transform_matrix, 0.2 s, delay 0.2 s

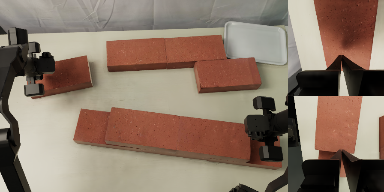R 206 -374 148, 8 24 -97, 99 -10 5, 2. L 508 335 84, 32 2 -95, -95 -6 -32, 1. Camera -13 -17 975, 41 -3 -91, -7 -100 0
right matrix: 0.085 0.993 0.076 0.206 0.967 -0.100 0.235 -0.374 0.241 0.054 -0.969 0.148; gripper: 0.002
left matrix: 0.062 -0.947 0.315 0.508 -0.998 -0.059 0.018 0.335 0.001 -0.316 -0.949 0.084; gripper: 0.001

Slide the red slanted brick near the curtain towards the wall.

right matrix: 0.084 0.994 0.077 0.206 0.967 -0.100 0.236 -0.374 0.242 0.054 -0.969 0.148
left matrix: 0.061 -0.948 0.314 0.508 -0.998 -0.058 0.018 0.336 0.001 -0.314 -0.949 0.071; gripper: 0.003
